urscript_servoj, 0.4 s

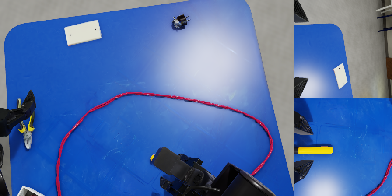R joints 19 -20 39 -120 16 67 16, 188 -51 76, 23 26 -94, 75 -66 0, 53. L joints 5 7 19 -89 -11 21 -35, 470 345 133, 77 -19 -61, -24 -97 0, 103. Camera 174 17 1028, 23 -3 -97, -15 -99 0
servoj([0.3332, -0.3458, 0.6835, -2.1018, 0.2711, 1.1674, 0.2792]) # right
rq_move(124) # right
servoj([0.0942, 0.1145, 0.3354, -1.5513, -0.1955, 0.3657, -0.6123]) # left
rq_move(0) # left

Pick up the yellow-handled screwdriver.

servoj([0.1978, -0.2714, 0.7390, -1.9406, 0.2822, 1.2973, 0.2975]) # right
rq_move(127) # right
